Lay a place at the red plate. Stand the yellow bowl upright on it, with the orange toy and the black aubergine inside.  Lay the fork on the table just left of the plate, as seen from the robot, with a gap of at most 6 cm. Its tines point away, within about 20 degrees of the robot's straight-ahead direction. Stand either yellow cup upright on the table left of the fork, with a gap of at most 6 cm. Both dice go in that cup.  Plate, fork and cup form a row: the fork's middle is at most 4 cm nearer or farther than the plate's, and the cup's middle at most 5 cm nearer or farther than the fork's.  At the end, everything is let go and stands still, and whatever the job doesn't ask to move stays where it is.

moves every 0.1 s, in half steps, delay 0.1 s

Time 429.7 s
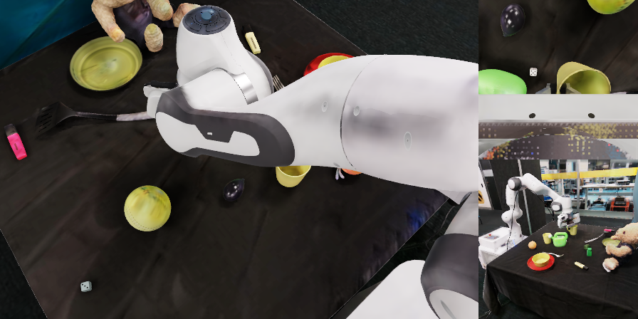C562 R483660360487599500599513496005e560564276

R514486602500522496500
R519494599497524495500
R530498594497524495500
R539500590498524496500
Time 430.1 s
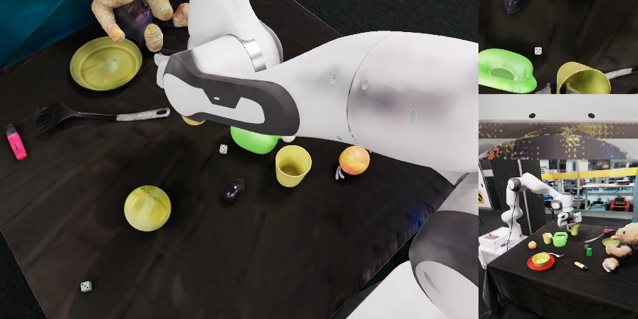C562 R488655372488599502599512488005e560566279

R540502583498524496500
R551506573498526496500
R558510568498526496500
R559512561498524496500
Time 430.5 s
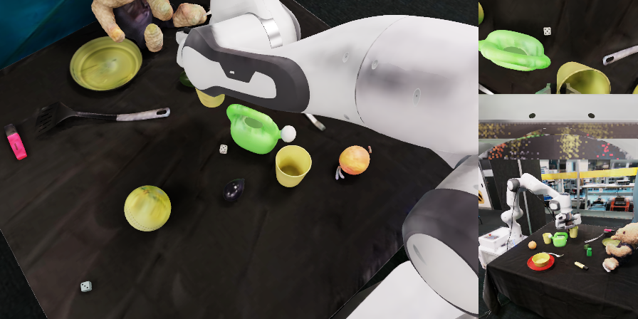C562 R497654381488599503597512479005e561567282

R566518551499524498500
R570524542497526499500
R571528534497526499500
R575536518499526498500
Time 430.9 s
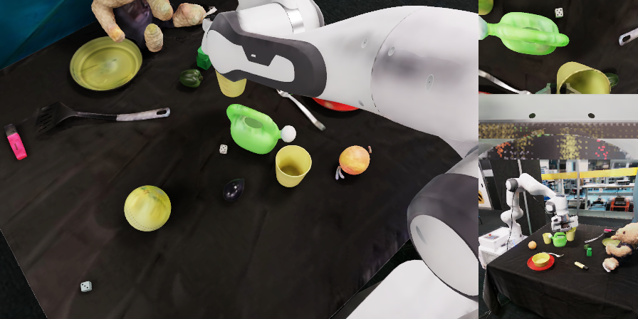C562 R509655388489599503594512469005e564567283

R578540506501526497500
R573538497501524497500
R571538478502524499500
R567534464502524499500
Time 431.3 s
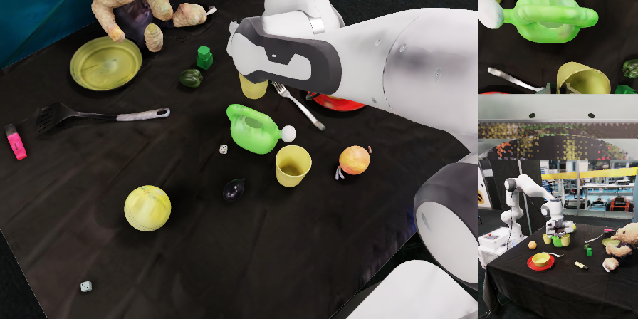C562 R521661389490599503591510460005e566566284

R559532457503522501500
R541520465503516501500
R531516466503512501500
R523514469503510501500
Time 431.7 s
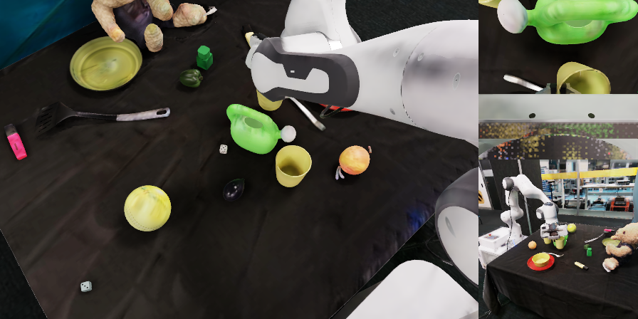C562 R530666384491599504588510453005e569564281

R521514473502510499500
R517510479502508499500
R512512488502508499500
R506512495502506499500
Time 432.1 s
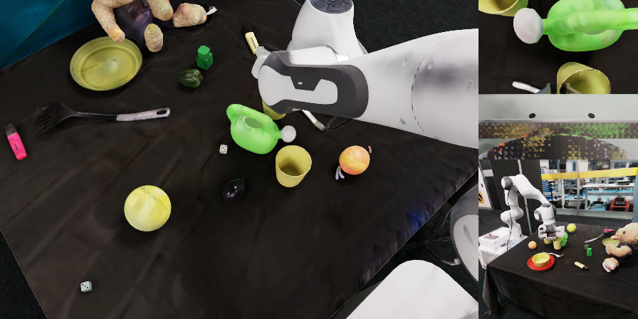C562 R533669380491599504587510452005e570563279

R504514498503506501500
R501516502503506501500
R500516504
R499518507
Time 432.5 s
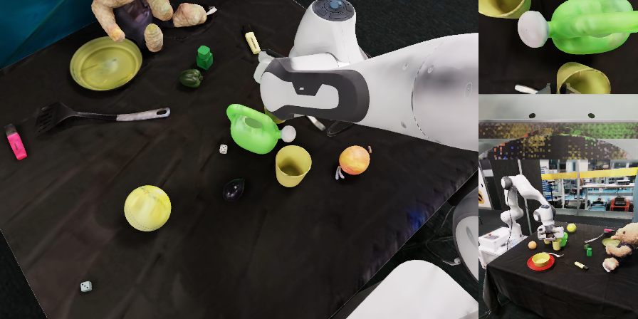C562 R534671378490599504586510451005e571563279

R498516510
R498514510
R496512511
R495510513
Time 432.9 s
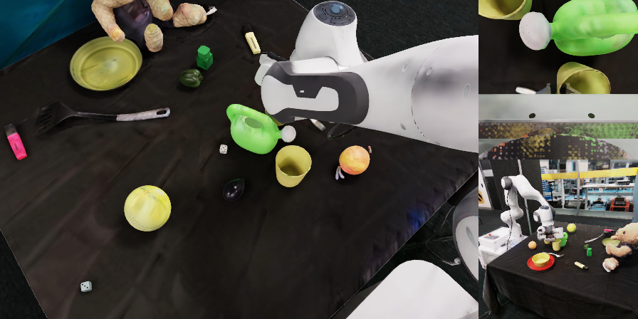C562 R534672378490599504586511450005e571563279

R495508513
R495508513
R495508513
R496508511
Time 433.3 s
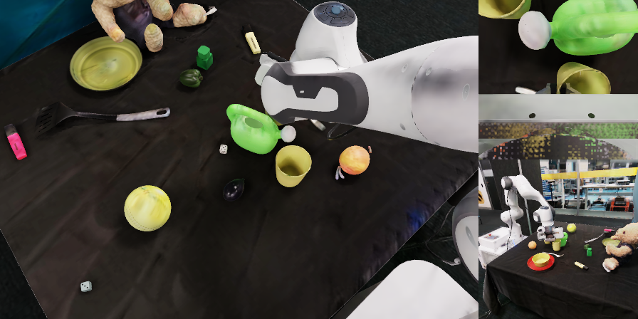C562 R534673378490599505586511450005e571563279

R495506509
R495502509
R495498509
R496496506
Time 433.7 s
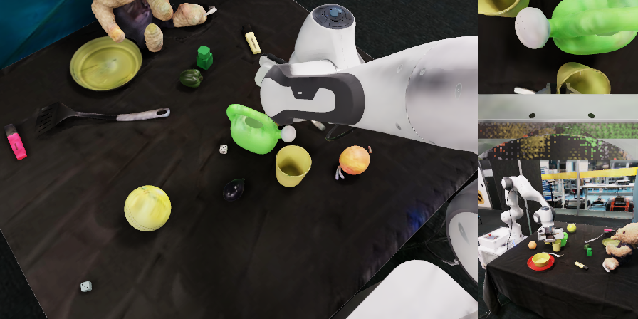C562 R534674379490599505586511450005e570563280

R497496503
hold
hold
hold
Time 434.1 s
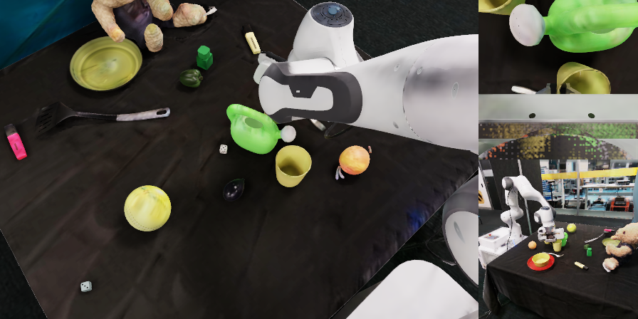C562 R533673380490599506586511450005e569563280

hold
R501500497497500499519
R501500497499500498519
R502500499499500498511
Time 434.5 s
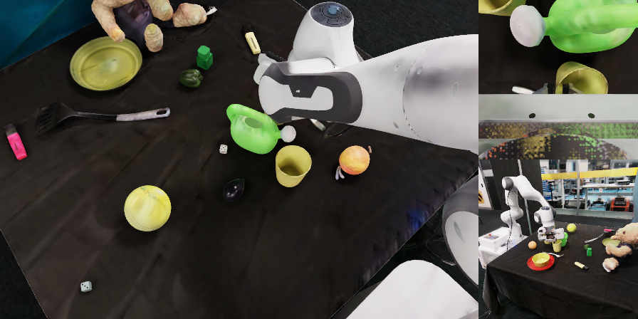C562 R533674379490599505586511449017e569563280

hold
hold
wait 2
R502480499
R504460498
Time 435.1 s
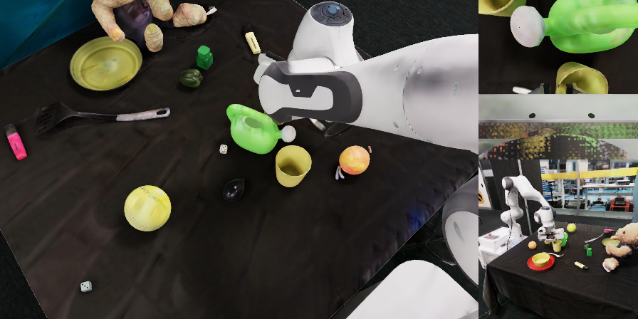C562 R533673379490599505585511449023e570563280

R499426487
R495398474
R477386445494502501500
R459388420487504501500
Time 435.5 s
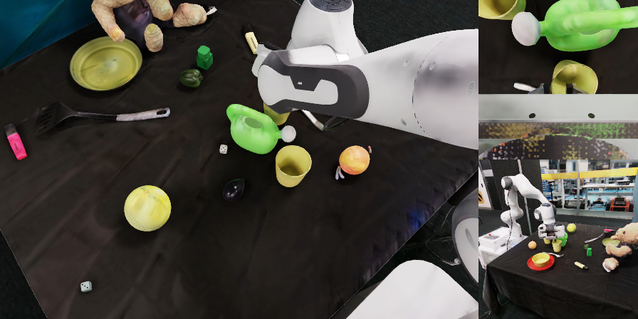C562 R532666379491600503585510448023e571562277

R452410410485504500500
R447432410487504500500
R454454420488504499500
R455472422488504499500
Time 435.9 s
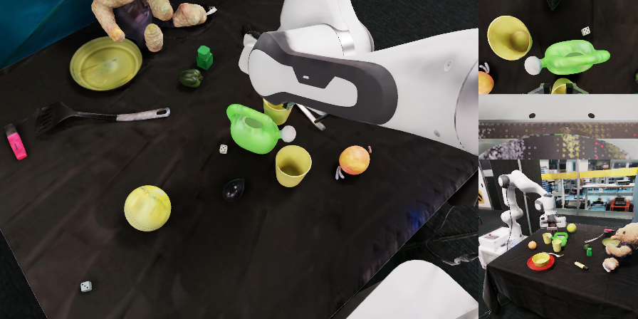C562 R523653368489599495583506445023e575558269

R454482420488504499500
R457488421488504499500
R453498418487504501540
R453510414486506504540
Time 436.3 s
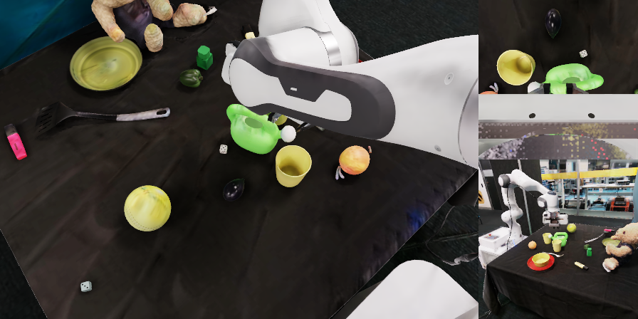C562 R515651358491599488582501443031e575558267

R456516415485506505530
R461532416485506505511
R465546419483508506500
R471552428485508505500
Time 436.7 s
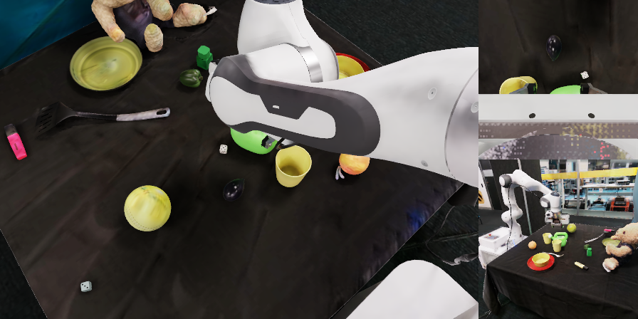C562 R507654348490598480580496441068e574558266

R478560442487506506500
R482560456491506504500
R485556467494506505500
R487550473495504504500
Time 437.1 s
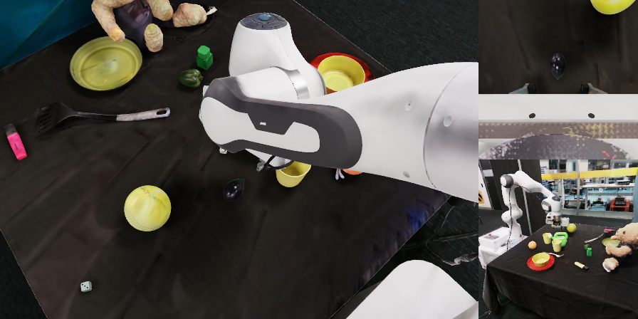C562 R504662340490596473579492439068e572558266

R489540476498504505500
R492528482498504505500
R492524484501502506500
R495522485501502506500
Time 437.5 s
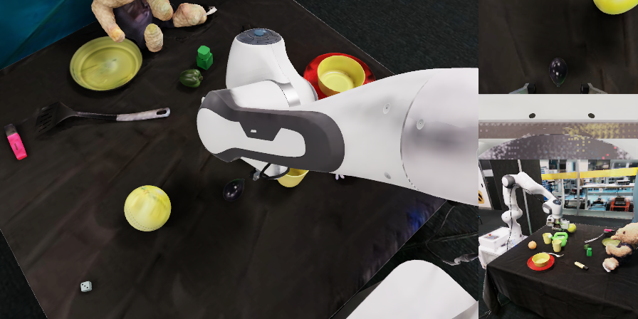C562 R503667338489595471578490438068e570559268

R495522485501502506500
R494524483
R494526483
R495522485503500505500
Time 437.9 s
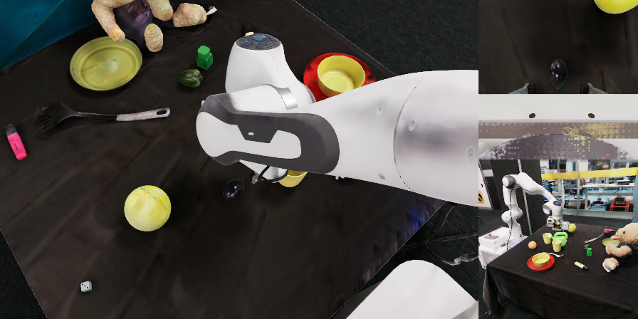C562 R502669337489595471578490438068e569560269

R496518486503500505500
R499512487503500505500
R499508489503500505500
R499506489503500505500
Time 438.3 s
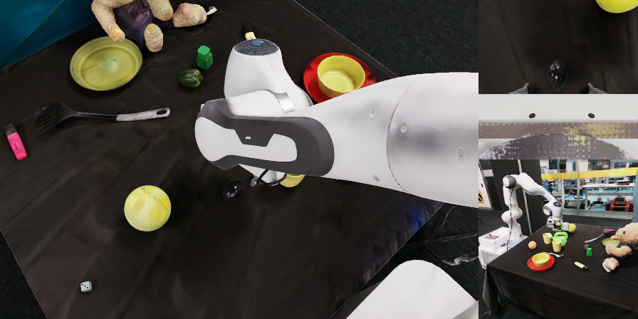C562 R502671337489595471578490438068e568560269

R499506489503500505500
R501506488
R503502492
R505498496
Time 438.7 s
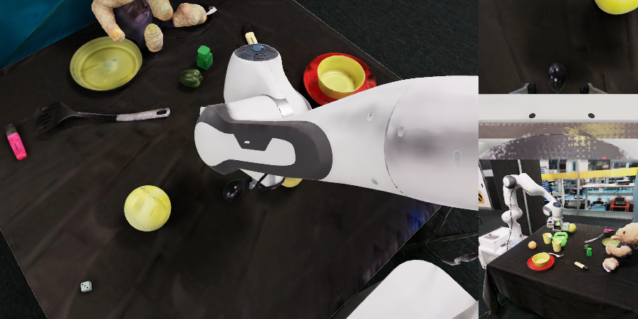C562 R501672336488595472577491437068e568560269

R506492499
R507490501
R504490500
R504492498
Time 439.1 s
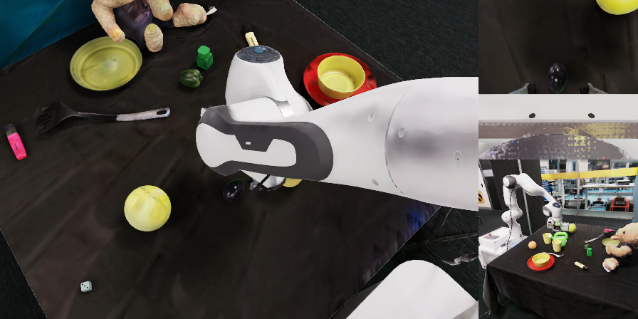C562 R501672336487595472578492438068e568560269

R501496497
hold
hold
hold
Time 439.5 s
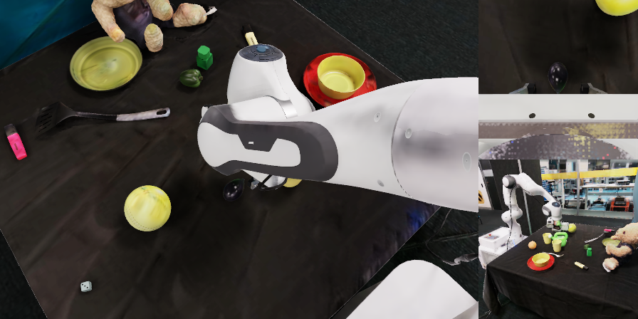C562 R502672335487595472578493438068e569559268

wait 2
R498514496
R497526493
R493540490
R491548491
R490544498
R489546501
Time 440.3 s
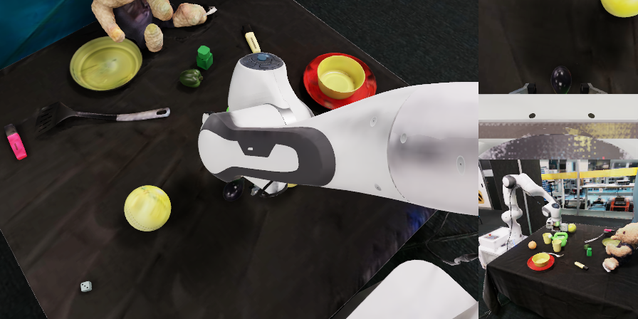C562 R502675333487595471578492438068e569560268

R488544503
R488542503
R488536503
R488534503
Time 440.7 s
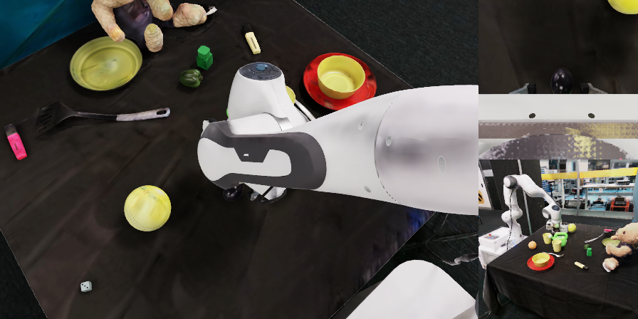C562 R502679332487595471578492438068e567560270

R487534501
R487534501
R487536501
R488530503
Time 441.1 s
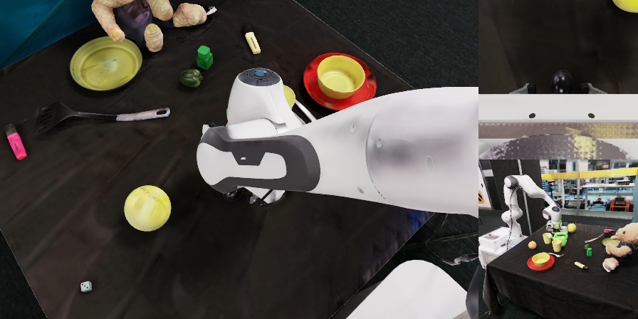C562 R501681331487595471578492437068e566561271

R489524505
R490520507
R490516507
R489514505
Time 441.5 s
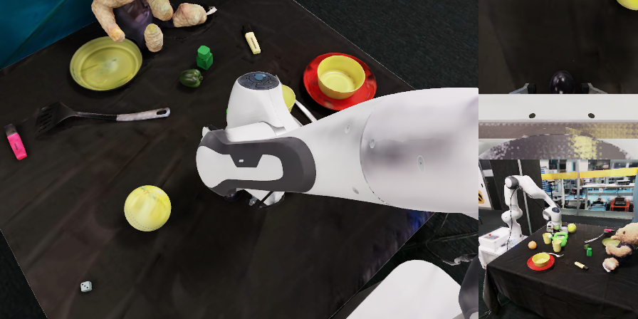C562 R501683331487595471578492437068e565561271

R491512504
R491506504
R494500507
R497496508
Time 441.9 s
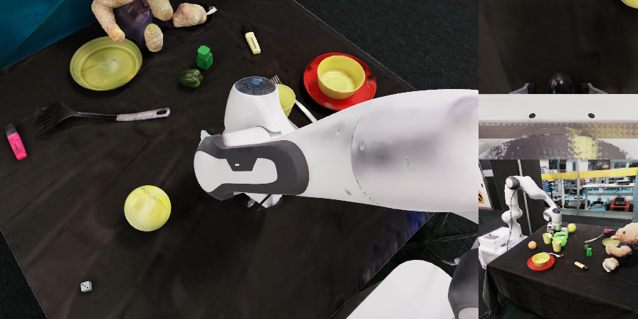C562 R500685331487595472578492438068e564562272

R499496507
R500496504
hold
hold
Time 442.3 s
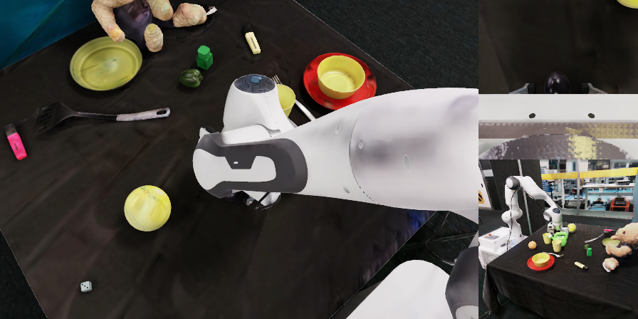C562 R500685332487595473578493438068e563562272

hold
hold
hold
hold
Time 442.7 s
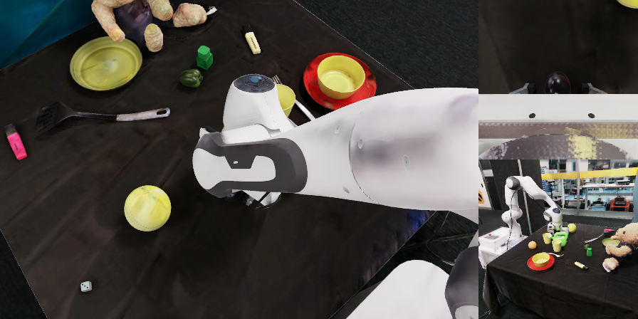C562 R500685332487595472578492438068e563562272

hold
R500500500500500500495
R502500499500500500495
R502500499500500500492
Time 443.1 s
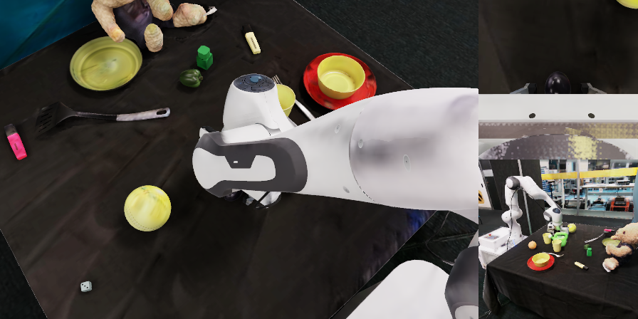C562 R500685332487595472578492438065e563562272

R502500499500500500492
R500500500500500500492
R500500500500500500492
R500500500500500500492
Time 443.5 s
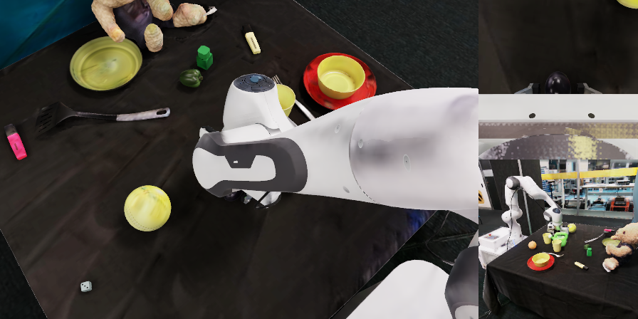C562 R500685332487595472578492438054e563562272

R500500500500500500492
R500500500500500500492
R500500500500500500492
R500500500500500500492
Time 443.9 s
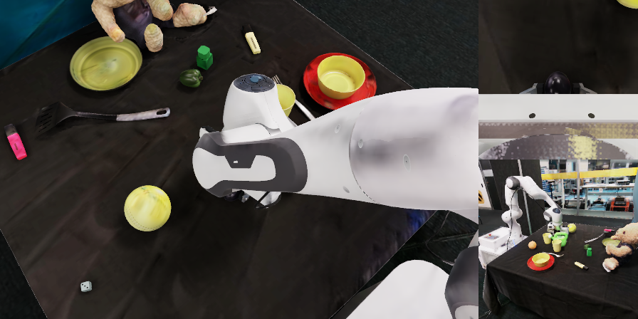C562 R500685332487595472578492438042e563562272

R500500500500500500492
R500500500500500500492
R500500500500500500495
R500500500500500500495
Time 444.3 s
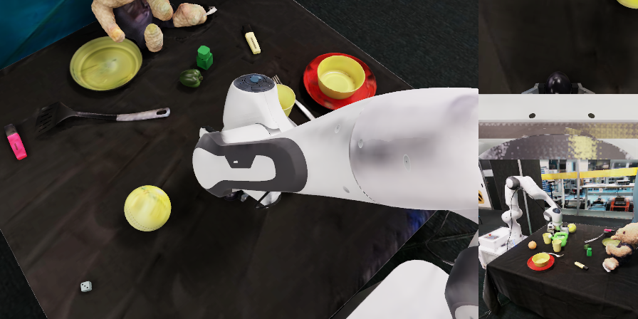C562 R500685332487595472578492438038e563562272

R500500500500500500506
hold
hold
hold
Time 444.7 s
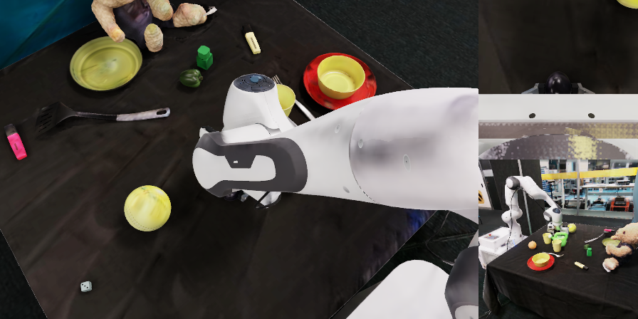C562 R500685332487595472578492438038e563562272

R503482505
R505462511
R509426516501498502500
R514392516
R528366522508488503500
R543354531513480505500
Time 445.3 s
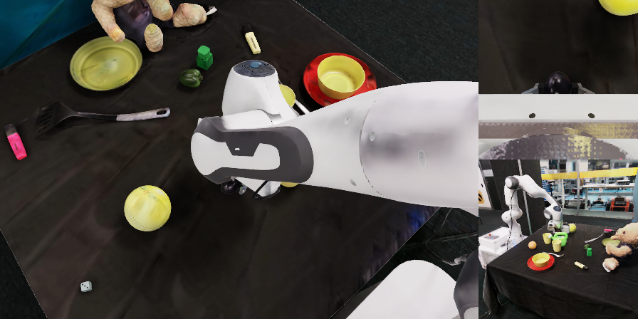C562 R499677334486594470578492438038e566561271

R563364546518474505500
R579380561520470506500
R585414569520470504500
R584438571517472503500
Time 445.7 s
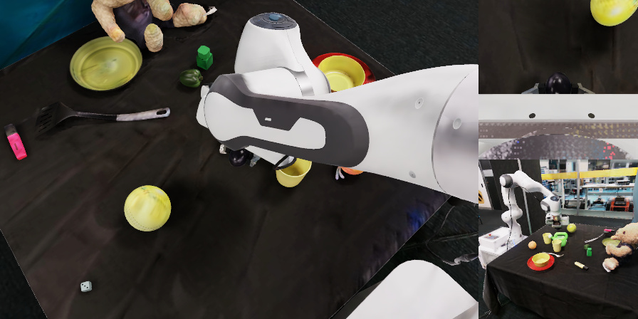C562 R505658341483595474585501448038e574558265

R574458565515476500500
R570472565515476500500
R570476567515476500500
R568482566515478500500
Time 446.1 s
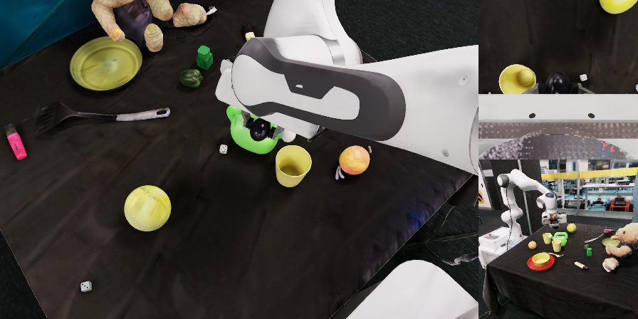C562 R514652352482596479591508459038e577557265

R570488571514478498500
R573496577514476498500
R568502576514476498500
R567508579513476499500
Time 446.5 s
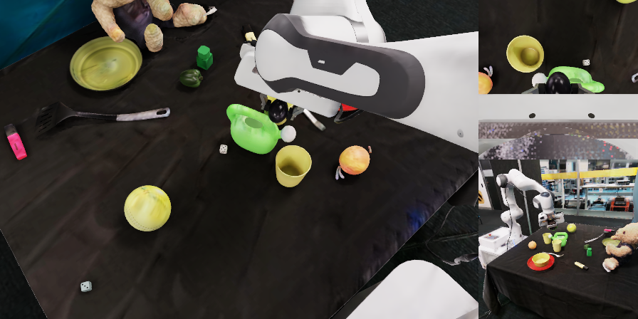C562 R524649361480596483594514469038e578557266

R566512582513478499500
R563514579513478499500
R562518582513478500500
R560520582514478502500
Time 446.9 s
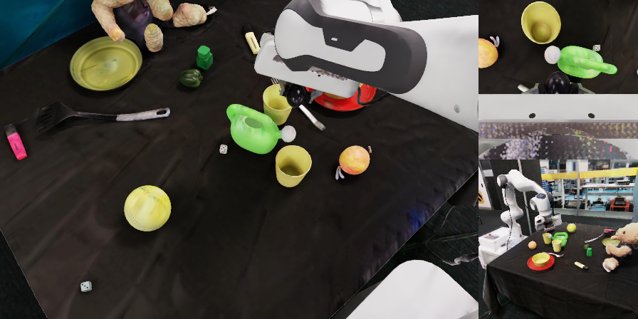C562 R533651371480597486597517482038e577559271

R557520580513480505500
R555524580513482505500
R556526582514480507500
R552526579511482506500
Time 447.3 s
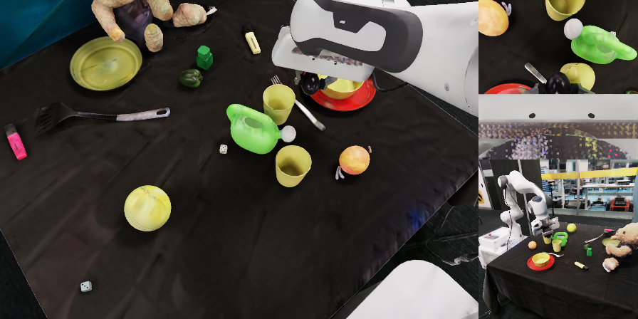C562 R542654381479597489598520494038e575561277

R555532580511480506500
R556534582512480508500
R554534579512482508500
R554540579511484506500
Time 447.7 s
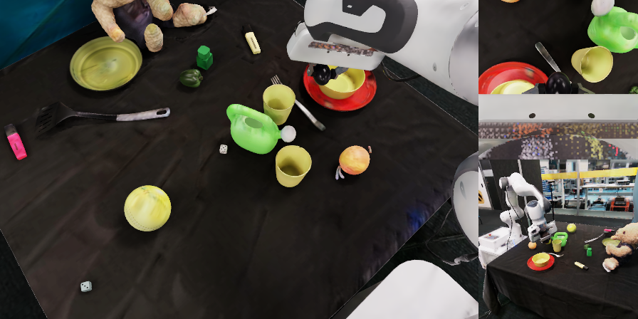C562 R550658391477597492597524506038e574565285

R553544577511486504500
R546540571510488502500
R537544562508492503500
R530542550505496502500
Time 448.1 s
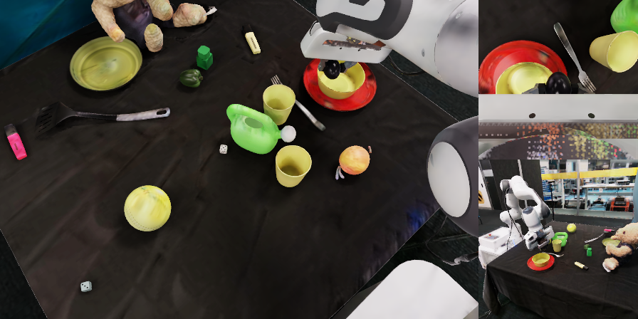C562 R558664400475597493596526514038e573569292

R519532537
R510528526
R504526518
R502518514
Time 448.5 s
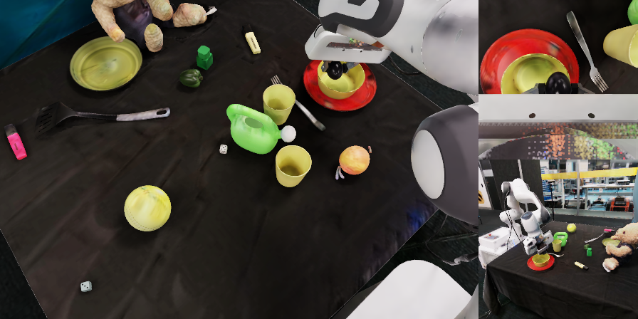C562 R561670404475597493595525516038e572573298

R501518513
R503518512
R503518512
R502514510
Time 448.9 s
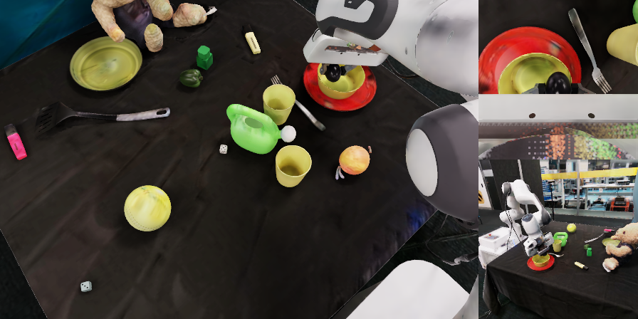C562 R561673405475597493595525516038e572574299

R504516509
R504516509
R504518509
R504516509
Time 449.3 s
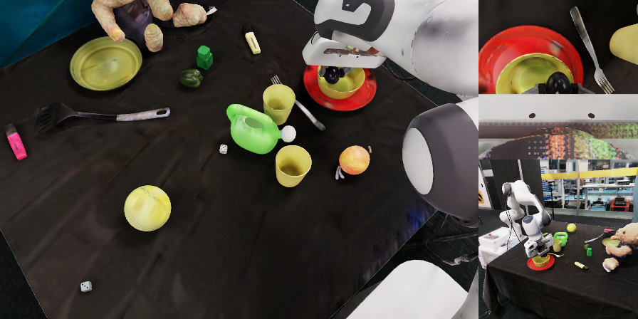C562 R561675405475597493595525516038e572575300

R504512509
R503506507
R503502507
R503500507
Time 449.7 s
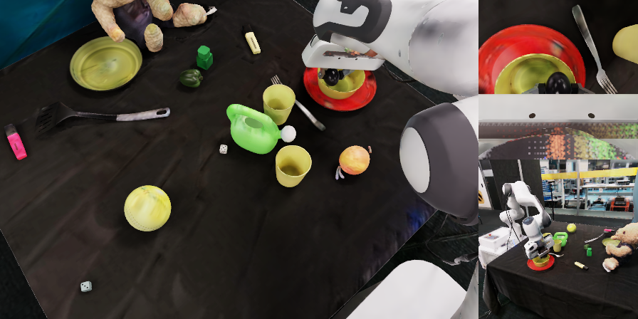C562 R561677405476597493595525516038e571576300

R503500507
R504500505
R503500503
hold
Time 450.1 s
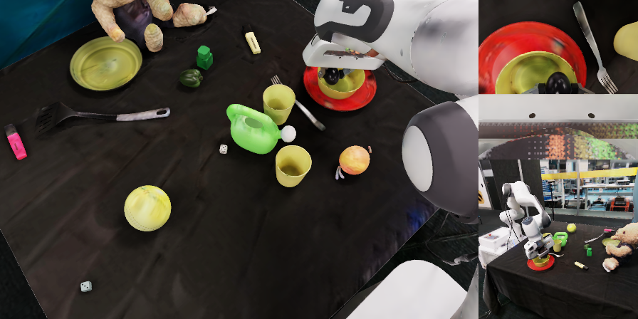C562 R561677406475597495595526516038e572576301

hold
hold
hold
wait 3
R499500498500500500515
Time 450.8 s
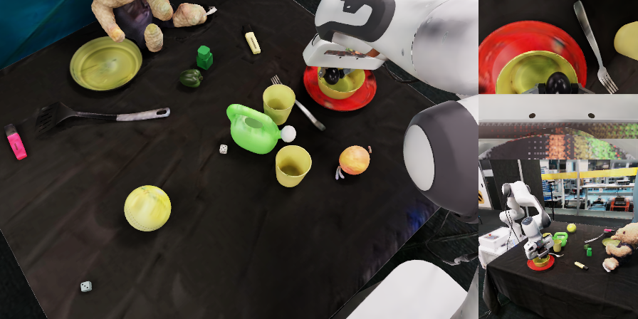C562 R561677406474597495595526516038e572576301

R499500498500500500515
R499500498500500500508
R499500498
R499500498
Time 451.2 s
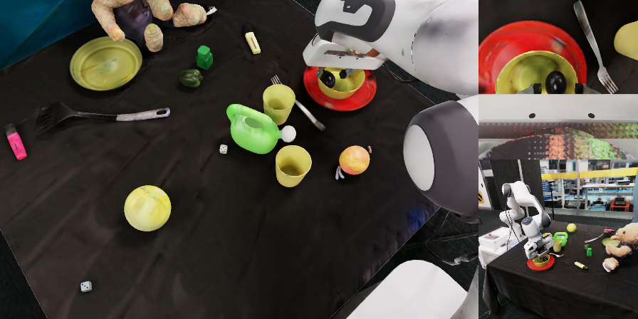C562 R561677406474597495595526516052e572576301

R499500498
R501480497
R501460497
R505442467501504497500
R509426434499510494500
R513432404497516488500
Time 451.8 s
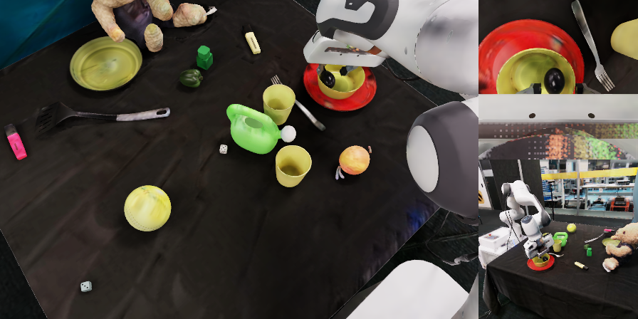C562 R561673406473596497595527516052e573574299

R517444380494522483500
R517460380496522482500
R519472379498522481500
R520480381498524481500
